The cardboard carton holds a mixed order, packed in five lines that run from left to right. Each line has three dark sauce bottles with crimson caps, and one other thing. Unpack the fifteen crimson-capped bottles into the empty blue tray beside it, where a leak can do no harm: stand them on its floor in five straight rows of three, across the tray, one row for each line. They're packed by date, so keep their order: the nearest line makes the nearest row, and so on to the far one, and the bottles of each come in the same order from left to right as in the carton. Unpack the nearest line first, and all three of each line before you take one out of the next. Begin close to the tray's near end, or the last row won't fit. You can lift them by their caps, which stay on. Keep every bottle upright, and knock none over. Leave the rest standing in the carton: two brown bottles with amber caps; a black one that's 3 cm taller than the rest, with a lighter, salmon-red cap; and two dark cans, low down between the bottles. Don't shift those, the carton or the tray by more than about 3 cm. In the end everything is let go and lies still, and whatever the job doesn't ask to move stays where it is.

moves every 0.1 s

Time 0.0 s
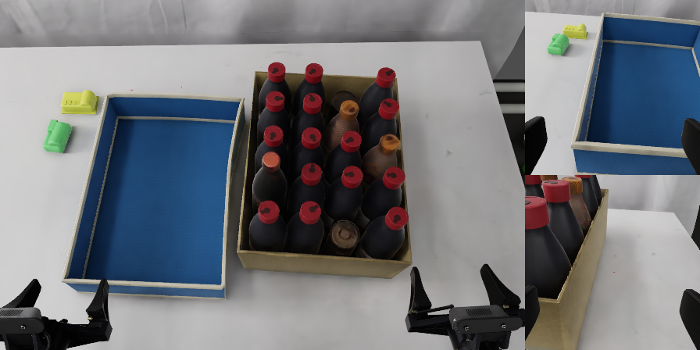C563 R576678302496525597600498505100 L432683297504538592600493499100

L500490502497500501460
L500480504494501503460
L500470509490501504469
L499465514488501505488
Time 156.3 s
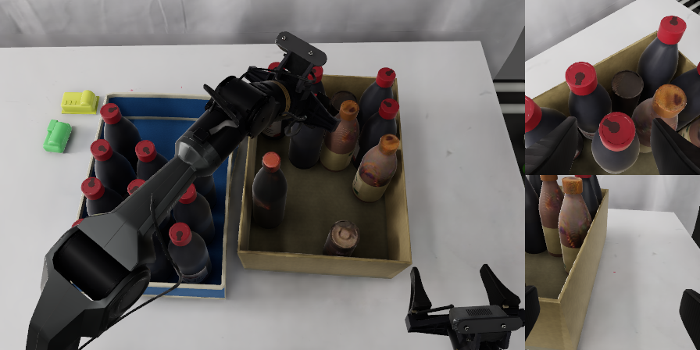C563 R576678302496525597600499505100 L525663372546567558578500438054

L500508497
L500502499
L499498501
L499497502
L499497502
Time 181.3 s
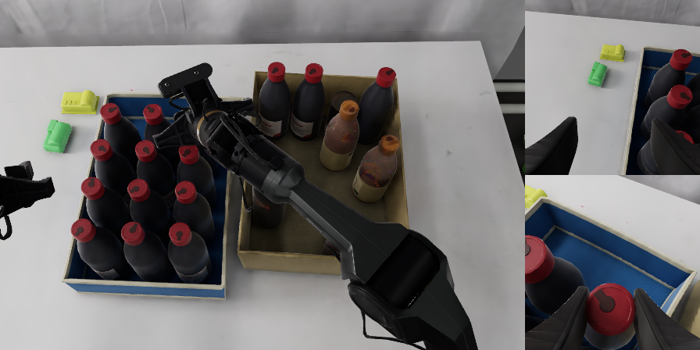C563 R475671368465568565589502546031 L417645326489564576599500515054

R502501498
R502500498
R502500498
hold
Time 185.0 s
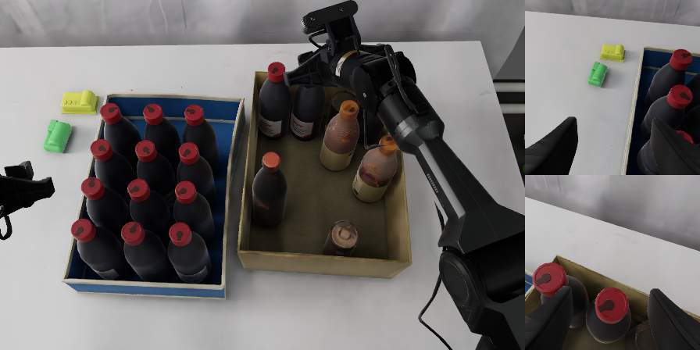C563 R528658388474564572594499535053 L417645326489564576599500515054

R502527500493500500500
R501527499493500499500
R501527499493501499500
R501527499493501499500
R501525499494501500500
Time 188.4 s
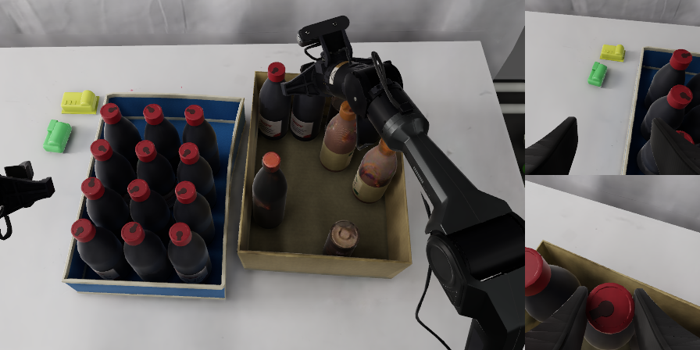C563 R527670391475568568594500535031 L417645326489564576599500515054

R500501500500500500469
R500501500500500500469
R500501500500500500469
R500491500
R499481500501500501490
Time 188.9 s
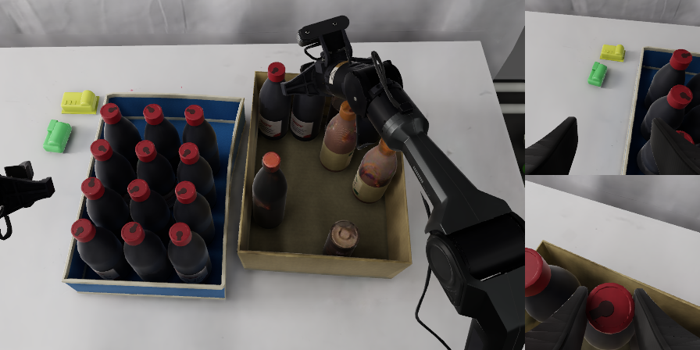C563 R527670391475569568594500535031 L417645326489564576599500515054

R500482500
R500484499
R500484500503500501490
R500484500503501501490
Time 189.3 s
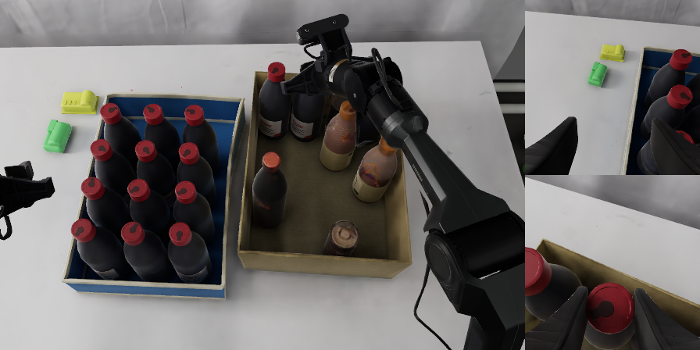C563 R527670391475570567594501535031 L417645326489564576599500515054

R500484500503501501490
R500484500503500501490
R499485500503500501490
R499485501503500501490
R499486501503500501490
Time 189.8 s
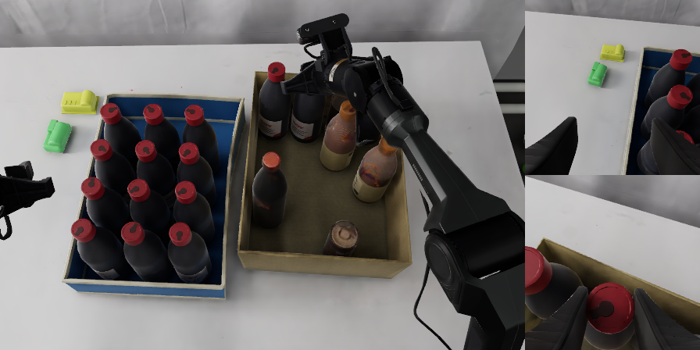C563 R527670391475570567594501535031 L417645326489564576599500515054

R499487501503500501490
R499490501503500501490
R499494501
R499497501
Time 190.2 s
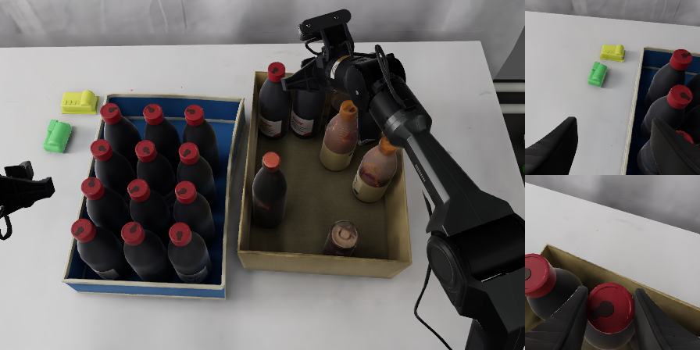C563 R527667391475569568594501534031 L417645326489564576599500515054

R499498501
hold
R499496494501499500490
R498493486501498500490
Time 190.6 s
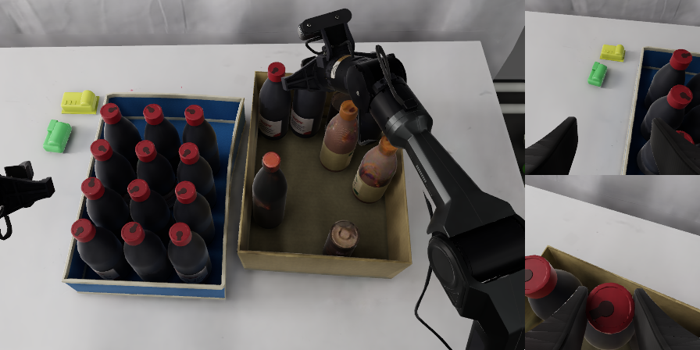C563 R527666390474568569594501534031 L417645326489564576599500515054

R495495476500496500490
R491499470499495500490
R487504468499495499490
R484507470499495500490
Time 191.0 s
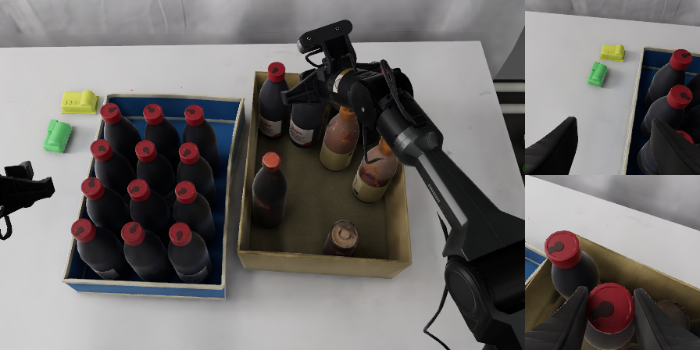C563 R525664381471568568592500539031 L417645326489564576599500515054

R487508478499496500490
R490509483499497500490
R492510487
R494511488499498500490
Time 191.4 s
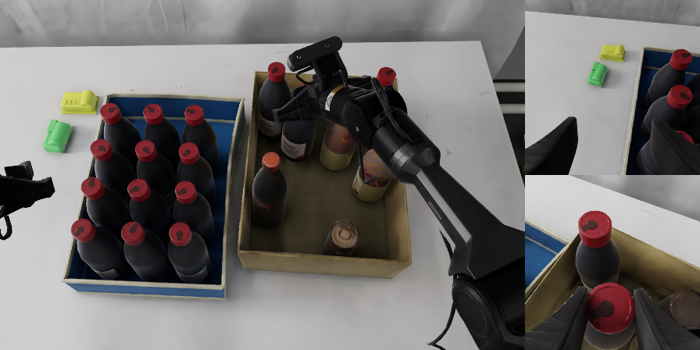C563 R522665375469568567591501542031 L417645326489564576599500515054

R494511490
R496511493
R498512496
R499513499
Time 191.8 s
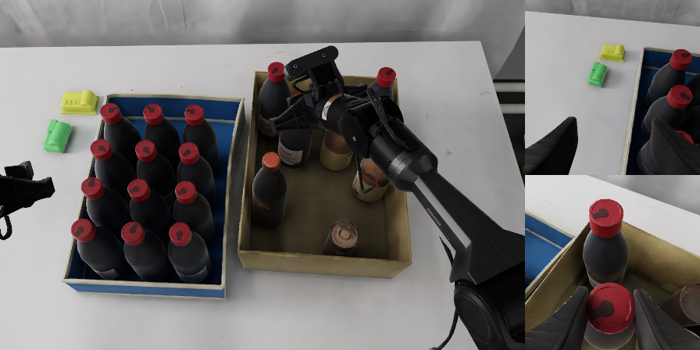C563 R520667373468568566590501543031 L417645326489564576599500515054

R500514499
R500513499
R500511499
R500509499
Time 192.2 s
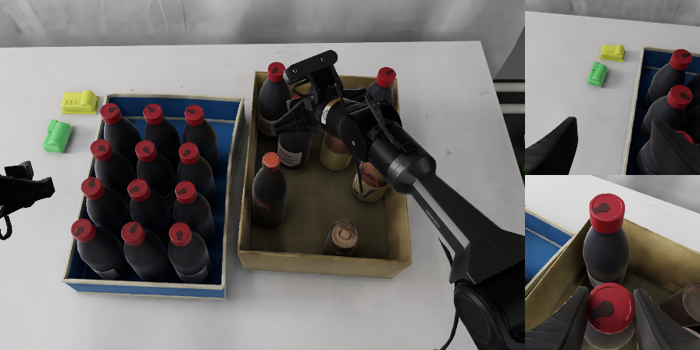C563 R520669373468567566590501543031 L417645326489564576599500515054

R500508500
R500508500
R500508500
R500508500
R500507499
R500506500
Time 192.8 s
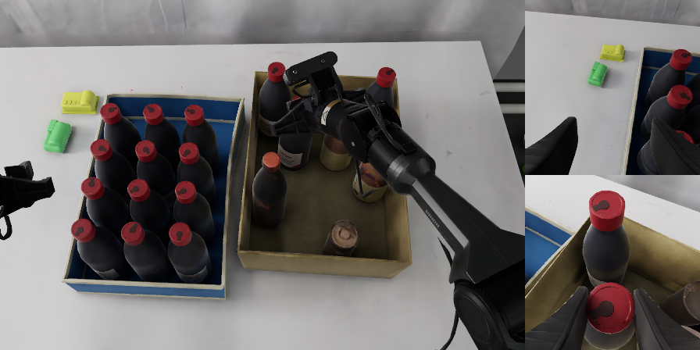C563 R520670372468568566590501543031 L417645326489564576599500515054

R500505500
R500503500
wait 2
R500501500500500500524 L509501506500502500500
R500501500500500500524 L518503512500504500500
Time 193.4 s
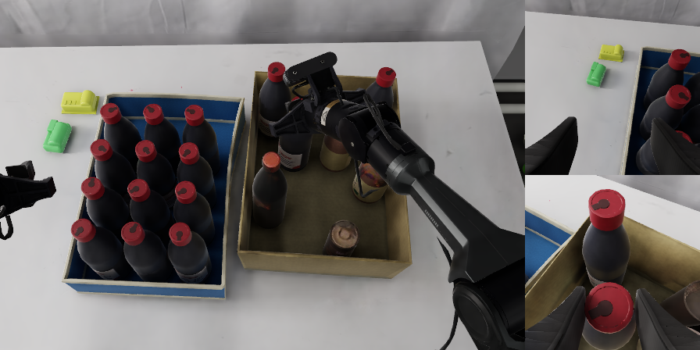C563 R520669373468567567590501543042 L419645326490564576599499514054

R503492496500500500519 L528504518500506500500
R507488489 L532504522501507501500
R515487481496502498500 L534503524501507501500
R524489475495505498500 L535502525501507500500
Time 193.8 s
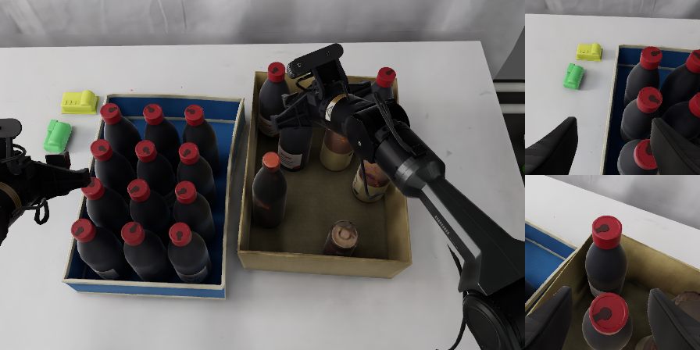C563 R521661371466563570590500543053 L429649333496566575600500506054

R532495472494507498500 L536500525502508500500
R537503471493508498500 L536500525502508500500
R539507471493509497500 L537501525502508500500
R539508470493509497500 L537501525502508500500
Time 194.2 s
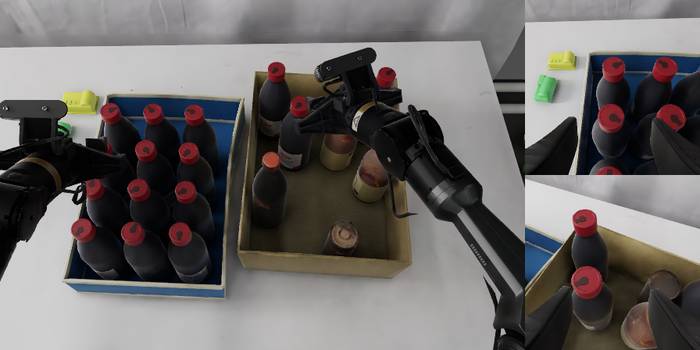C563 R531655364471562573593501536053 L440652341503567575600499496054

R539508470493509498500 L537501524503508500500
R540508471493509498500 L537500524503508500500
R539508471493509498500 L537500524502508500500
R539509470493509497500 L538500524502508500500
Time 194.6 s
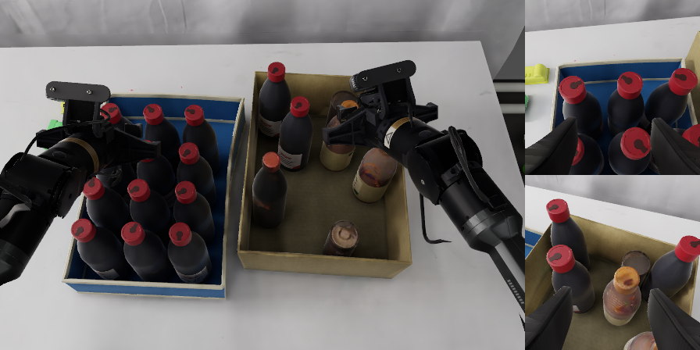C563 R542651357478561576596502527053 L452654350510566574599499487054

R539509470493509497500 L538500524502508500500
R539509470493509498500 L538501524502507500500
R539509470493510498500 L538501524503507500500
R539509470493510498500 L538500523503508500500
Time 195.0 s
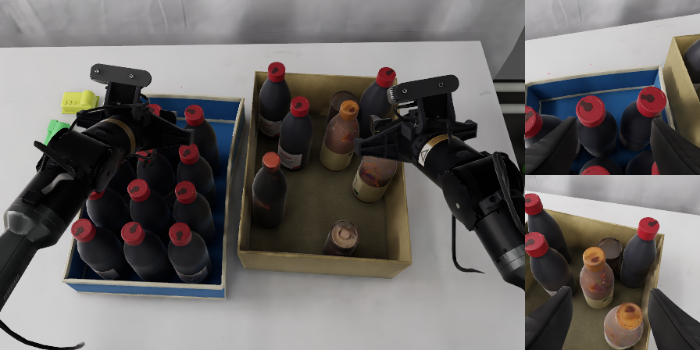C563 R554648350485561578598501518053 L464657358516566573598500479054

R538509470493510498500 L538500523502508500500
R538509470493509498500 L539500523502508500500
R538509470493509499500 L539500522502508499500
R537509469492509499500 L540501521502508499500
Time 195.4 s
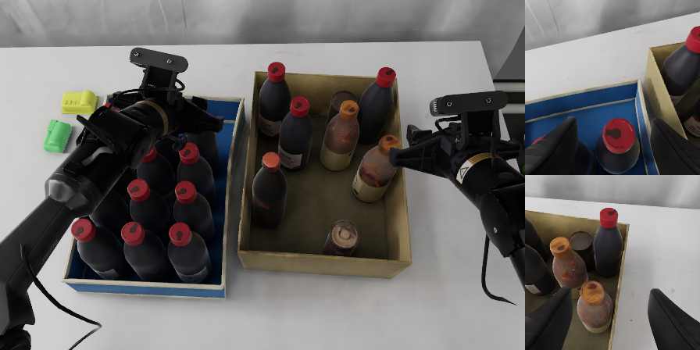C563 R566644343493559580600501508053 L475659366521566572596500472054

R535510469492509499500 L540500522502508499500
R534510469492509500500 L540500522502508499500
R532511471492508500500 L539500521502508499500
R529511472492507500500 L539502520501508500500
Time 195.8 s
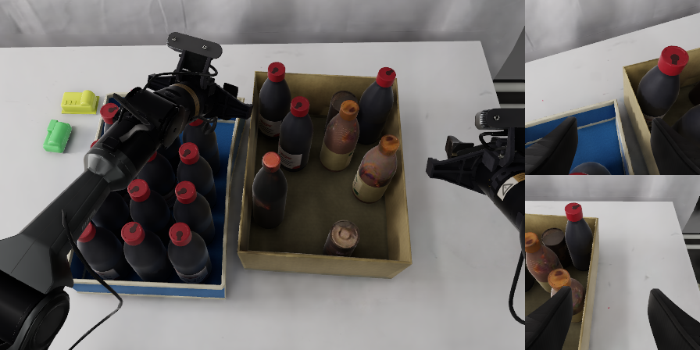C563 R578641335501559581600501498053 L487661375528565571593500464054

R518514479492504500500 L539502519501508500500
R508517486492502501500 L538503518500508500500
R502518491492501501500 L526502510500506501500
R500519493492500501500 L523501508499505501500
